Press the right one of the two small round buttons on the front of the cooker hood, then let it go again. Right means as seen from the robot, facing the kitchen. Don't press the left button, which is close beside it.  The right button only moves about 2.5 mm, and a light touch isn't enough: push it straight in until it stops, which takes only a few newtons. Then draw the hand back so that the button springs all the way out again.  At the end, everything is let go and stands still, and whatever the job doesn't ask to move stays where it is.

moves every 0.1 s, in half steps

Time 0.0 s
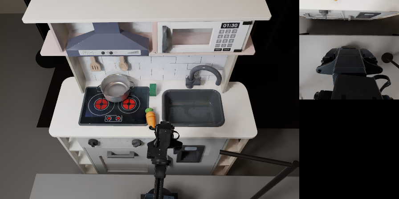C555 R505684322502599511400502505050

R489492511509500499500
R477480523523500501500
R459466541539496501488
R450454552550498500488
R433442567558492501483
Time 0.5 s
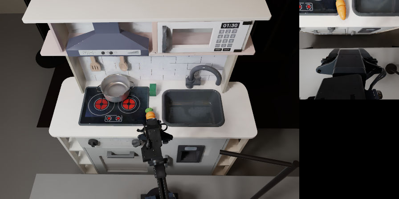C555 R497679331504593535400501508037

R424436572562492502489
R418434576562492502484
R417436578560492502489
R419438579560492502485
R421438579560492502490
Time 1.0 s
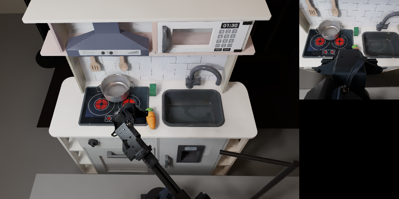C555 R480664351504561579400500506012

R426442582558494501486
R430444583558496501491
R438452585554496501500
R445460583547496502500
R465472577538498503500
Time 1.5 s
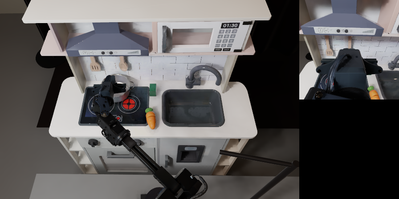C555 R464652372501517599400498501000

R482480573532500501500
R496488561522502500500
R500492550514500502500
R504490532507500503500
R504492521
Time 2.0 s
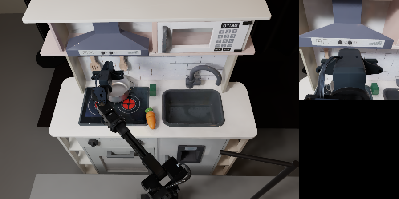C555 R462651385502503600400499502000

R502488510
R503490503
R503488499
R503488499
R503490499
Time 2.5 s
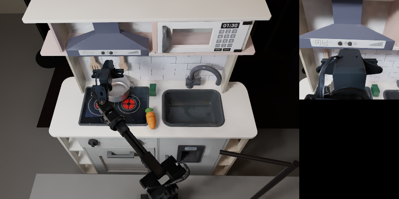C555 R462651386502502600400499502000

R503488499
R503492499
R501494498
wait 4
R503496512
R505494524
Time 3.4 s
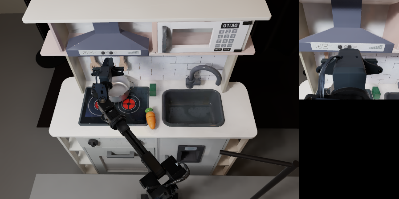C555 R463649387501501600400497501000

R508494527
R504500526
R500504515
R501506513
R498506514
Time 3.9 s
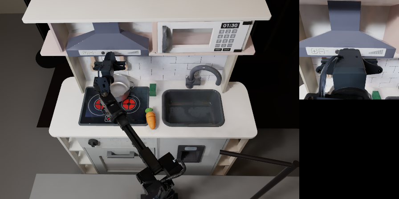C555 R464647391501501600400497501000

R499506517
R498508519
R501506518
R500506511
R499506506
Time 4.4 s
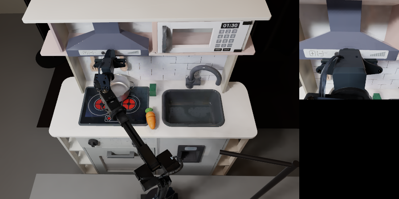C555 R464647394501501600400497501000

R500504504
R500506504
R500506504
R502506505
R498506504
R501504503
R501504503
R499504502
R499504502
R500504500
hold
R500502504
R501502507
R499502506
R500502504
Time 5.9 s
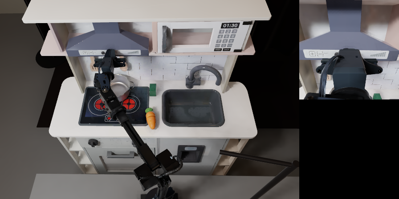C555 R463647394501501600400497501000

R500502504
R500502504
R500502504
R500502504
R500502504
R500502504
R500502504
R500504504
R500504504
R500502504
R500500504
R498502488
R499502471
R498502447500500500520
R499494426502500501520
R496486418504498500540
R498480419506498502527
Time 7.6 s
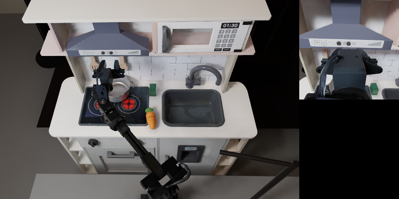C555 R463651384502504600400499502037

R499484436506496502520
R498486454506498502507
R501488472
R499492482
R501494487
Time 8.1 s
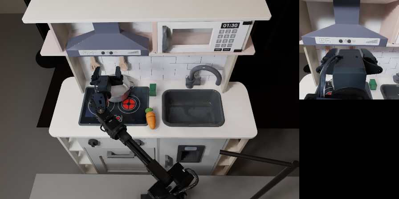C555 R462650378502503600400498502050

R503492488
R503490488
R503490488
R501494492
R500498496
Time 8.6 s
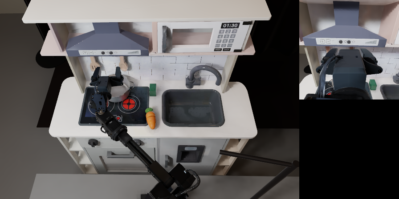C555 R463649376501502600400498501050

hold
hold
hold
hold
hold
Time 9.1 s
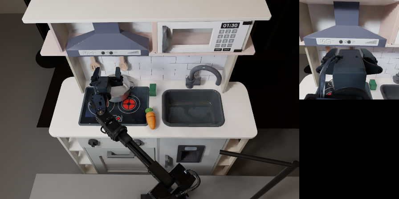C555 R463649376501502600400498501050

hold
hold
hold
hold
hold
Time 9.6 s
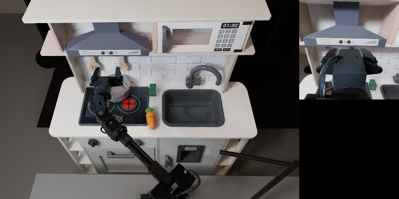C555 R463649376501502600400498501050

hold
hold
hold
hold
hold
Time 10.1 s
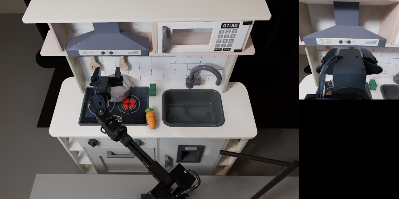C555 R463649376501502600400498501050

done
